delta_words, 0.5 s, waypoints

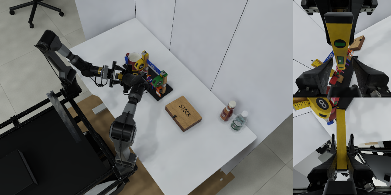R -123 1065 784, -46 62 64, -15 66 -74, 28. L -111 1116 822, 99 9 -14, -17 66 -73, 55. Camera 1291, 0 85 52, 100 0 0

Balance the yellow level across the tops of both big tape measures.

R up 1 near 1 tipaway 0 close 28 L right 2 up 4 away 1 tipright 1 close 42
